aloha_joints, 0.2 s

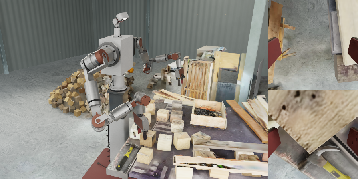R joints 120 -59 -128 -111 44 107 4, 289 -293 78, 7 6 -100, 67 -74 1, 84. L joints -93 -47 89 -109 -45 97 -3, 428 662 170, 16 -3 -99, -17 -99 0, 84. Torso joints 205. Base. Head 0 57. Camera 684 -1696 950, -29 89 -34, 95 31 0
[-1.617, -0.815, 1.556, -1.894, -0.790, 1.695, -0.047, 1.00, 2.086, -1.033, -2.232, -1.941, 0.769, 1.867, 0.078, 1.00, 0.205, 0.000, 0.000, 0.000, 0.000, 1.000]

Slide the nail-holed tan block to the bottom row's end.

[-1.617, -0.815, 1.556, -1.894, -0.790, 1.695, -0.047, 1.00, 2.073, -1.031, -2.247, -1.916, 0.753, 1.830, 0.068, 1.00, 0.205, 0.000, 0.000, 0.000, 0.000, 0.999]
